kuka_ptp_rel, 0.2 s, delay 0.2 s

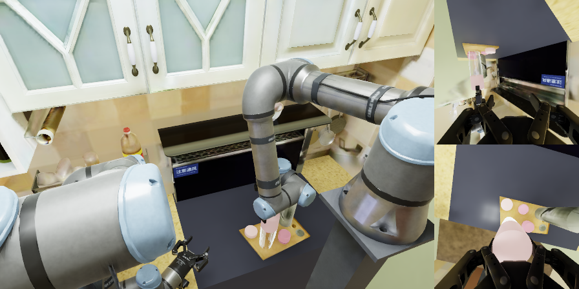R joints -77 -188 -103 20 90 -2, 396 -348 239, -1 1 -100, 25 -97 -1, 78. L joints -85 -215 -71 -78 -33 5, 401 -21 205, 61 -79 -4, 79 61 2, 87. Camera -214 114 1203, 75 -26 -61, -32 -95 0

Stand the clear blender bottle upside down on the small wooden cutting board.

R: PTP_REL {A1 0.06, A2 -0.05, A3 0.09, A4 -0.06, A5 0.02, A6 0.02}
R: GRIP(37.2)
L: PTP_REL {A1 -0.01, A2 0.05, A3 -0.05, A4 0.01, A5 -0.01, A6 0.00}
L: GRIP(87.6)
